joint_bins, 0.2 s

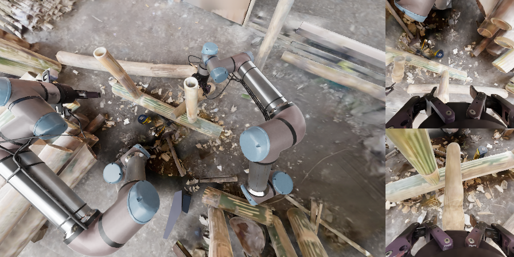R joints 115 -53 64 -95 -77 65, 565 5 154, -18 15 -97, 65 76 0, 88. L joints -45 -55 -109 -87 70 43, 377 530 406, 47 -3 -88, 1 100 -2, 88. Camera 82 7 969, 25 3 -97, 5 -100 -2

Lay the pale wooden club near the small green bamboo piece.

128 128 128 128 128 128 255 128 128 128 128 128 128 255
